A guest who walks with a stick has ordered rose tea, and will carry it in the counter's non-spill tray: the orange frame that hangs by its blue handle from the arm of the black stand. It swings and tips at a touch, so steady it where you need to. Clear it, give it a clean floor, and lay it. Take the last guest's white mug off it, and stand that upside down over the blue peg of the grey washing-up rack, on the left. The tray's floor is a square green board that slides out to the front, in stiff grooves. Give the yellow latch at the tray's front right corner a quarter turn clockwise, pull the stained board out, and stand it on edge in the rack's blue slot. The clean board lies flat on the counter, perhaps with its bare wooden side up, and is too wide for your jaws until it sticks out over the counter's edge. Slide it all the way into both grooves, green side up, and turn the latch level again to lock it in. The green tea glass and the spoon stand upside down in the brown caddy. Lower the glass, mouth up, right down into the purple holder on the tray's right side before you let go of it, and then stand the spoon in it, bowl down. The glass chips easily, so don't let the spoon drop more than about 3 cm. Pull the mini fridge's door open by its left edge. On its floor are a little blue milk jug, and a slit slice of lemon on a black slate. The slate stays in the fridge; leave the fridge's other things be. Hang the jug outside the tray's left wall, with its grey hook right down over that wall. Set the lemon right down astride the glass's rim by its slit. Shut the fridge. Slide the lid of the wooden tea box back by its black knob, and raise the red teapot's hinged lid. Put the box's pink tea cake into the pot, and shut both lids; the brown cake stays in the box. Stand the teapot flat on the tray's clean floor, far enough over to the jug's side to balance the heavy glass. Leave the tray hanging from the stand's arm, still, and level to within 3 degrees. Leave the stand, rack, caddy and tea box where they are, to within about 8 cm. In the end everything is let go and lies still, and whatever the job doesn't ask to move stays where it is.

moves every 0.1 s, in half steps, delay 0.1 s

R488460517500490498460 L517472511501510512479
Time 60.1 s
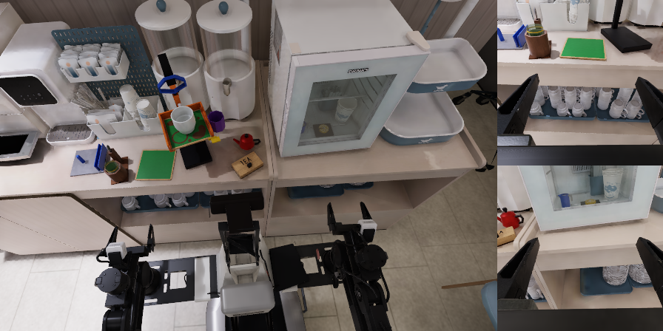C560 R575696329494497600599509506101 L408702313490506599600502510100

R477420532500482498460 L532448522499520525479
R462402550497478497460 L533430529502522528488
R456406557499478496460 L532432532502522528500
R452420566497482497469 L529436536502522528500
R441428567497480497484 L525438539505522530500
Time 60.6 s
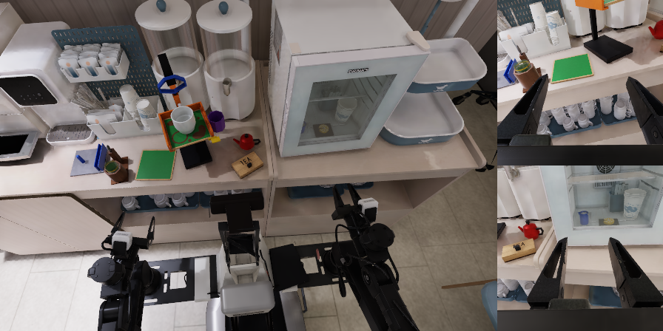C560 R568678338480497598598507520037 L416688319508504600597524492080

R423446557497474497500 L523450536506520525500
R433458550500482498500 L519460530504518519500
R440466544500486498500 L515466529504516518500
R439472540499488496500 L507466531504512519500
R435474539500488498500 L499470533504508519500
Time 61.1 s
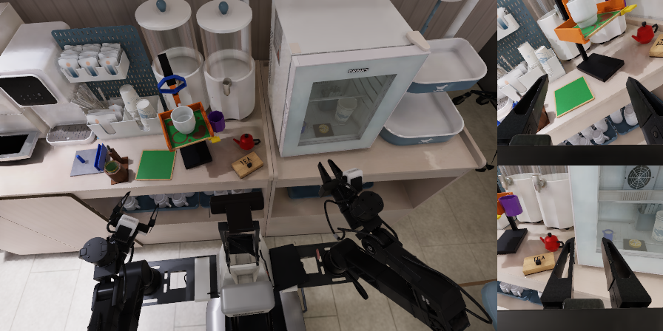C560 R553667351465498594594505535028 L422676327525501597586545477080

R431478538500488498500 L507470531506514519500
R430484534500488498500 L503474532506514519500
R427488531500488498500 L501476533506512519500
R427492529500488498500 L500476535506512517500
R424496526501488496500 L499478533508514517500
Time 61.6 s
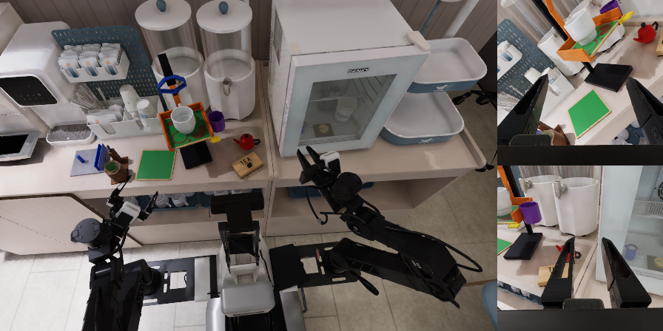C560 R537662359456499590590504544028 L424669334537501593573561471080

R423498522501490496500 L495482534508512519500
R421500520500490498500 L493486534508512519500
R420504516500490498500 L493486532510514516500
R421508512500490498500 L491488533510512516500
R424510509500490498500 L489492531508510517500
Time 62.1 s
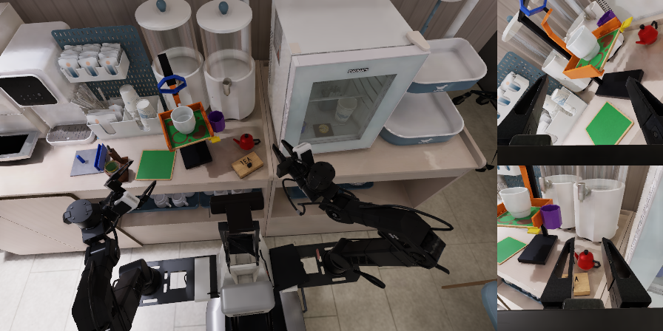C560 R519662363448500586586502552028 L424664342549499587557575468080

R450506505500494498500 L492496520505508511500
R457506502500496500500 L491498514504504507500
R459506499502496500500 L494498510503504505500
R457508500500494500500 L494500510503504505500
R465510500 L494500510503504505500
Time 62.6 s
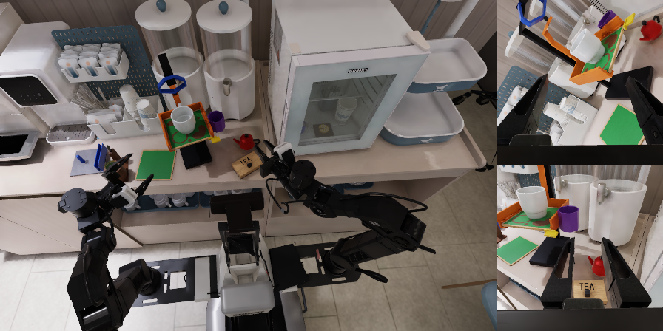C560 R507664364444500583583500556028 L422663346555500583548582469080

R473504500500496500500 L494500508
R478504501 L495500505500500502500
R482502500 L497500505500502502500
R482502500 L497502505500502502500
R484502500500498500500 L497502505
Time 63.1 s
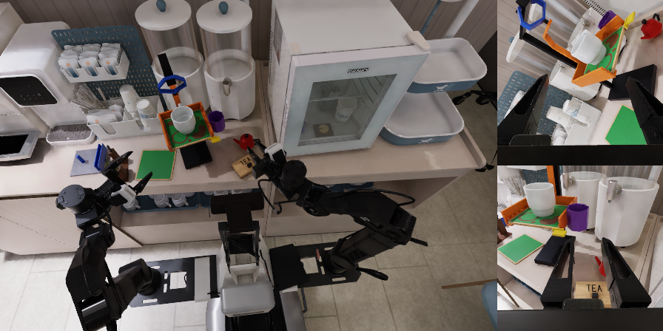C560 R501665364442500581581500558028 L422663347557500582544584469080

R490502500 L495500505503502503500
R496500501 L495498507503504505500
L494502508
L497502505500500502500
hold
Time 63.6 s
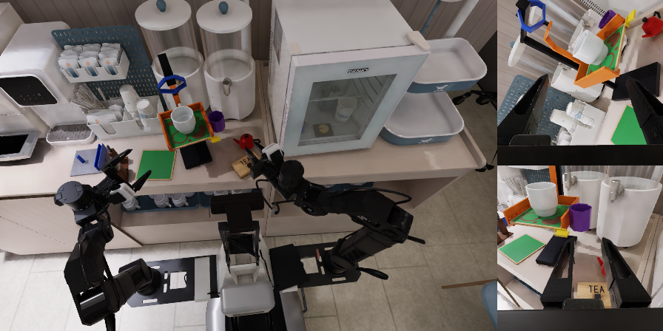C560 R500665364442500581581500558028 L421663349559500580541586470080

hold
hold
hold
hold
L496492519509492510514
L494484538517484521514
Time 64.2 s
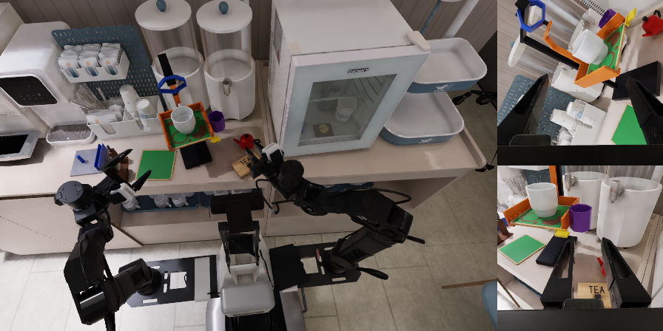C560 R500665364442500581581500558028 L421663350558500581539588472083

L499480548518482525508
L500480545516482527500
L503480542514482527500
L505482540514482527500
L508482537513482528500
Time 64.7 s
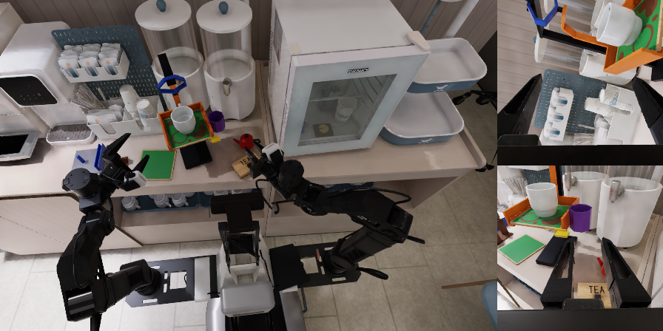C560 R500665364442500581581500558028 L419658360543498590520598492093

L510484537511482528500
L514482534511484530500
L515484531509484531500
L516486527507482531500
L520484526507482531500
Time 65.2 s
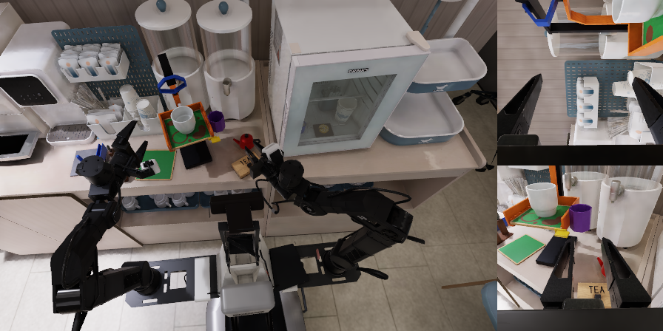C560 R500665364442500581581500558028 L420654369526499597493600503093

L524484523507482529500
L525486521505482530500
L528488516503484532500
L531488511501484533500
L531494509501484531500
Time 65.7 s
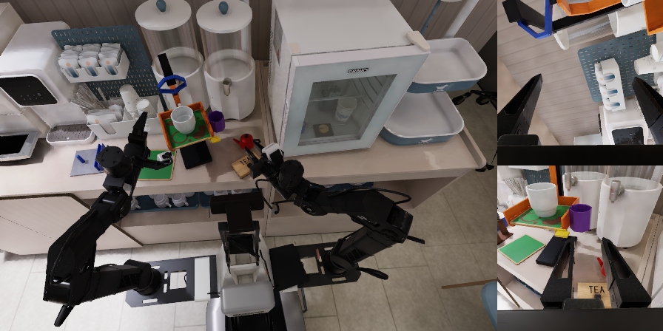C560 R500665364442500581581500558028 L424651374508499600464593504093

L533496511499484531500
L534504515497484533500
L537508516497484533500
L537518518495484532500
L538520522495484532500
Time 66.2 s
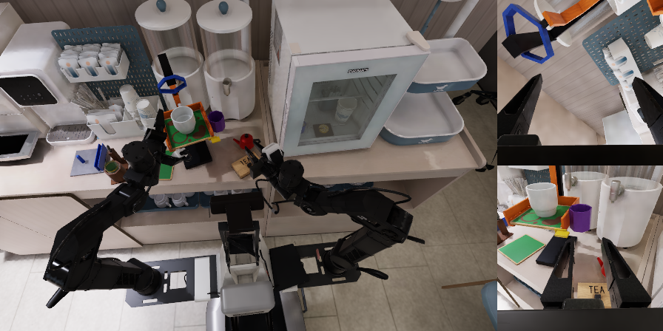C560 R500665364442500581581500558028 L430651377491500600438578494093

L539526526493482532500
L539532526493482532500
L541542528491484531500
L543548525491484531500
L541548519490484529500
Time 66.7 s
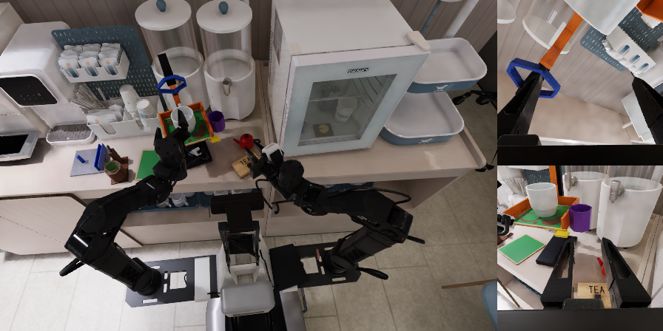C560 R500665364442500581581500558028 L438658383474501597420556478093

L538546514491488525500
L531536509492490520500
L526528504495492515500
L521522501496494511500
L516520498496494509500
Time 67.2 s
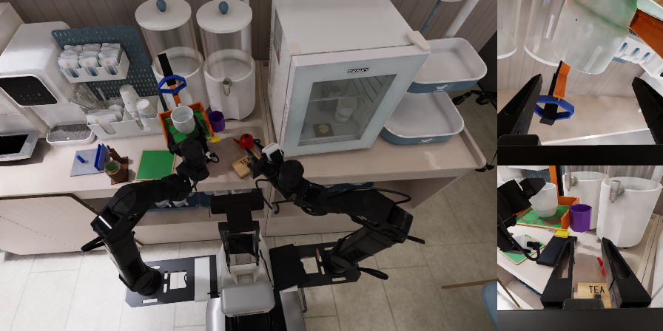C560 R500665364442500581581500558028 L445667385464501593414539466093

L512516499495496507500
L512512499497496507500
L510512500497496507500
L512514499497496507500
L510514500497496507500
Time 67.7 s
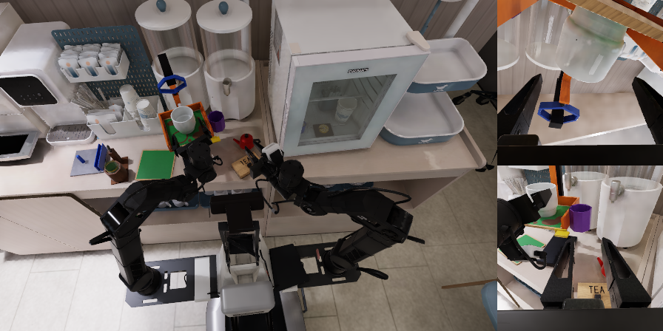C560 R500665364442500581581500558028 L448671385460501591413532461093

L508508500
L504504501
L502498500
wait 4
L491500516
L483502535
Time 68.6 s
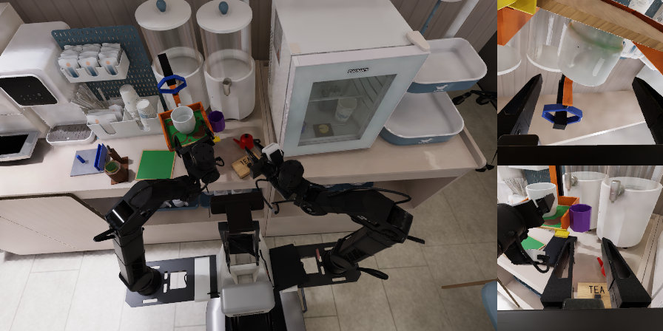C560 R500665364442500581581500558028 L449672385459501591413530460093

L477502542
L478504538498500500500
L482502529
L489500517
L493502514
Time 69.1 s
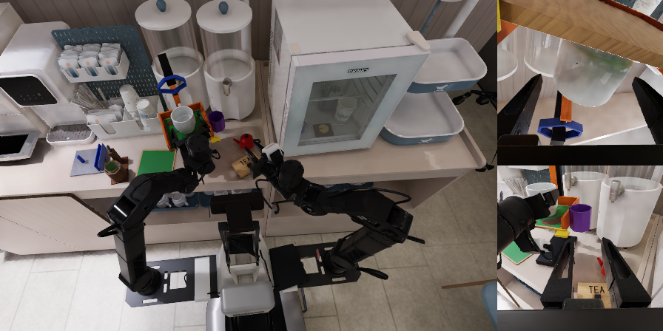C560 R500665364442500581581500558028 L445672393459501591413529460093

L493502516
L489502517
L489502517
L491502516
L491504516
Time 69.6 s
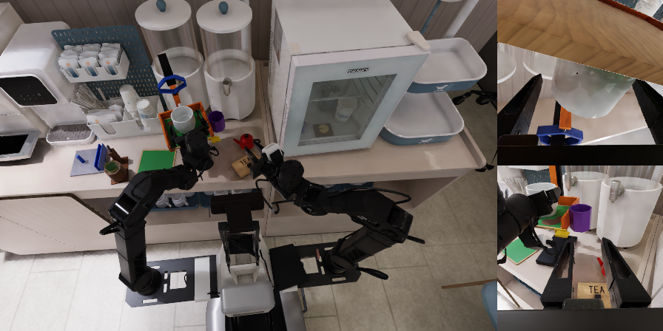C560 R500665364442500581581500558028 L444672396459501591413529461093

L492502510
L495502505500500500460
L498502502500502500460
L498502502500502500460
L498502500500500500460
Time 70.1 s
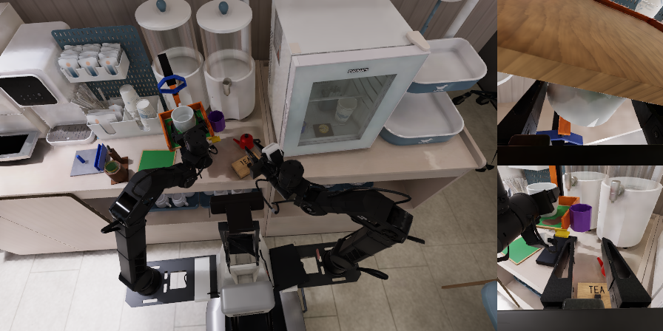C560 R500665364442500581581500558028 L443672398459501591413529461081

L498500500500500498460
hold
hold
hold
hold
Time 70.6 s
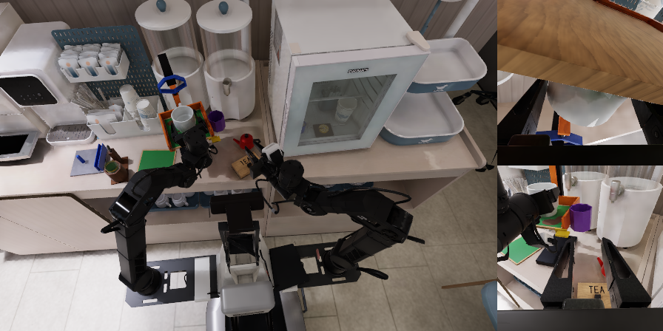C560 R500665364442500581581500558028 L443672398459501591413530461081

hold
hold
L505488487
L510474473
L504462464505500495490
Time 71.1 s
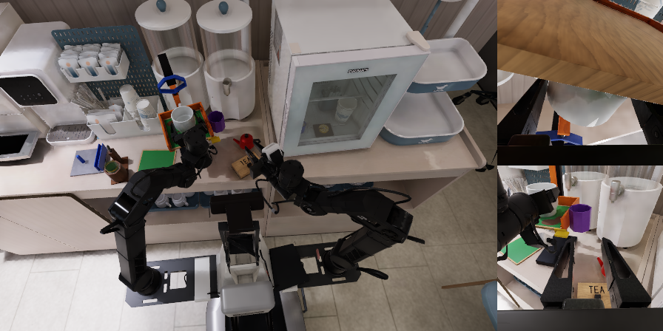C560 R500665364442500581581500558028 L443672397459502591413528460081

L493448463509502486490
L465444465514502472490
L446442469519502465490
L454460480513500476490
L454466478513500476490
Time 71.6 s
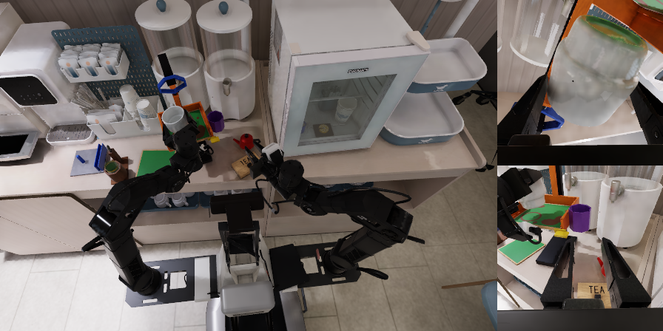C560 R500665364442500581581500558028 L437664390461503592418544464081

L451466474515504468490
L436456461518500461490
L435454457520500461490
L440460454518502461490
L442468454516500462490
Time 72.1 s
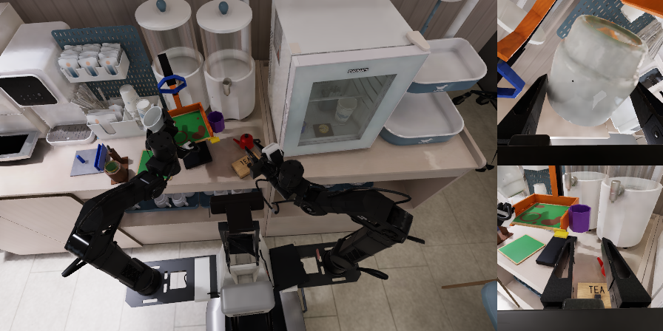C560 R500665364442500581581500558028 L425658383464505593434569471081

L448472450516500462490
L454476449518500461490
L456482451516500462490
L459484454516500462490
L462488459516500462490
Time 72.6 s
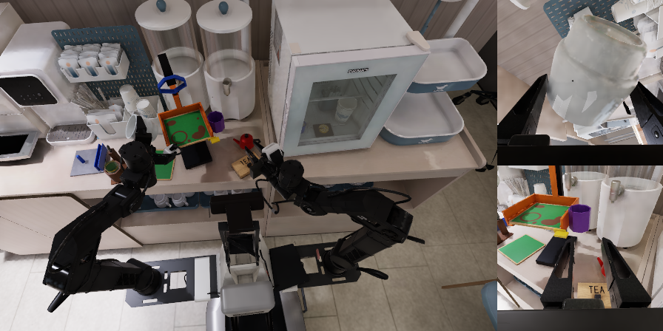C560 R500665364442500581581500558028 L414656373467507594462590480081

L463490463516500462490
L465494471514500462490
L464496477514500462490
L464500488513500460490
L463504492511498460490
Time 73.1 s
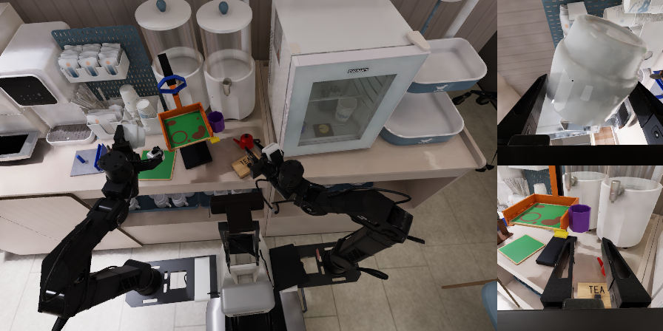C560 R500665364442500581581500558028 L406657367471510595495599488081

L463508500512498462490
L464510504512498462490
L460512515512498462490
L460518523510500463490
L455524535510498463490
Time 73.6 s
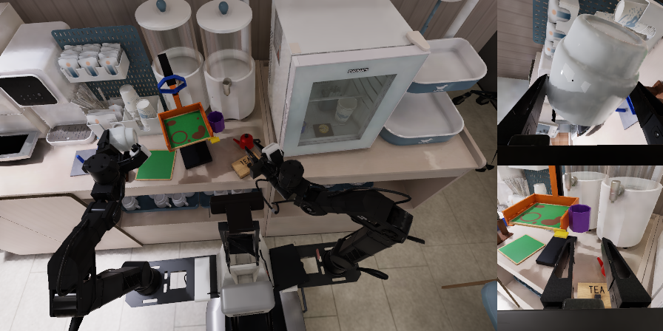C560 R500665364442500581581500558028 L398662368476513596530595494081

L453530544508498463490
L449532545508498465490
L443534540507498468490
L455522527505498478490
L454520523507498478490
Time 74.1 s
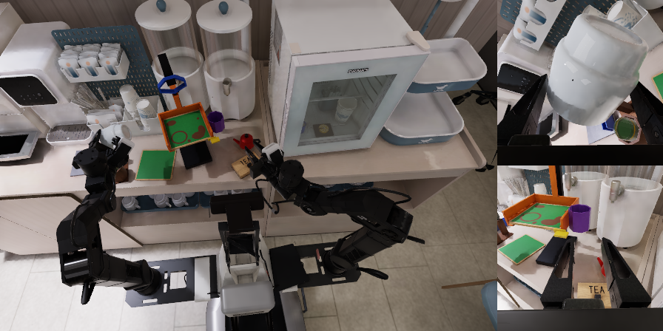C560 R500665364442500581581500558028 L387673377480518596559581497081

L450522524510500473490
L449522520507498478490
L447530520505498476490
L445524521508498473490
L449518518508498480490
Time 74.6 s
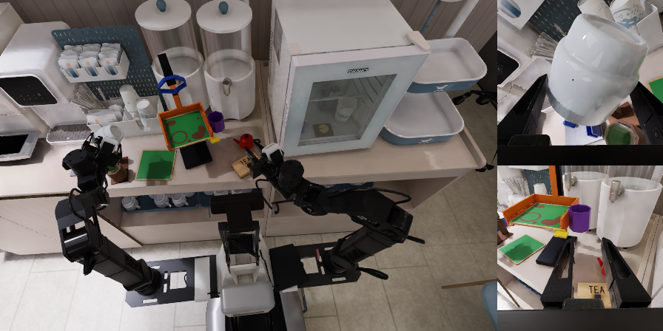C560 R500665364442500581581500558028 L377681382485519597576565499081

L447518518507498478490
L443514521510500473490
L447512518510498479490
L444516517510498479490
L441514520511498475490
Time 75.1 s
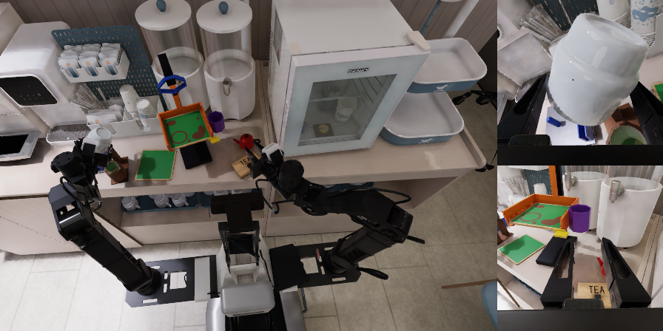C560 R500665364442500581581500558028 L364689386489520597590544501081

L444510517510496481490
L444512517510498481490
L441510520513500476490
L444508517510498481490
L442510517510498481490
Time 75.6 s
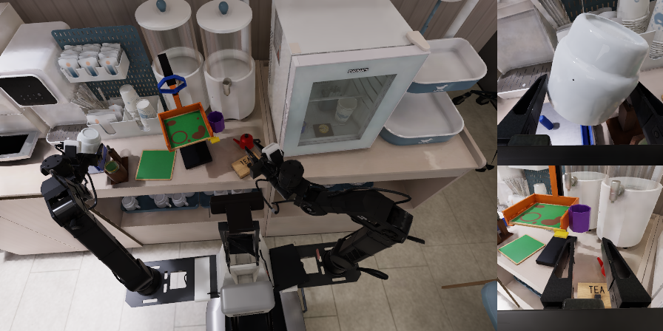C560 R500665364442500581581500558028 L351696389491517598597522505081

L439508520513500476490
L444506517511500483490
L443514511508500482490
L445512509512500479490
L442512507510498481490
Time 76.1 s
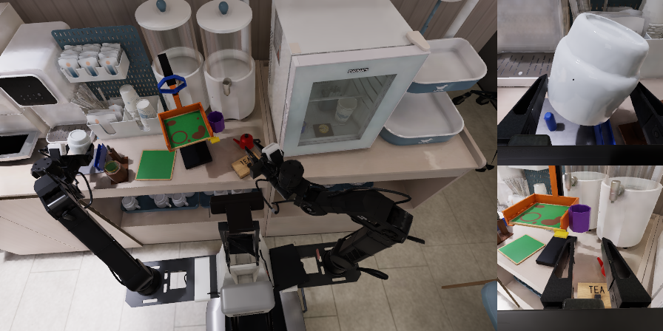C560 R500665364442500581581500558028 L339702392495513599600499505081

L464506504506500492490
L474498504507500496490
L476496501509500494490
L473502500507500494490
L475502499505500495490
